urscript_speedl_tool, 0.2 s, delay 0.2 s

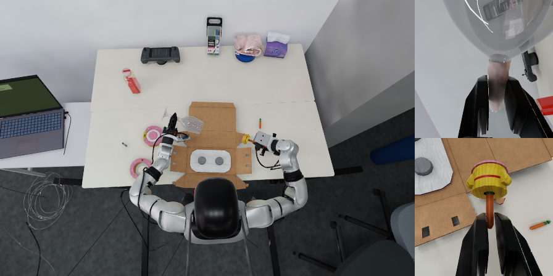R 213 895 269, -56 75 36, 39 -14 91, 7. L -144 855 377, 22 -5 98, -31 94 12, 14. Camera 1016, 0 95 31, 100 0 0

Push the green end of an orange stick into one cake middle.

speedl(in_tool([-0.131, -0.001, -0.065, -0.05, -0.03, 0.27]), a=5) # right
rq_move(255) # right
speedl(in_tool([-0.044, 0.002, -0.022, 0.06, 0.04, 0.48]), a=5) # left
rq_move(255) # left
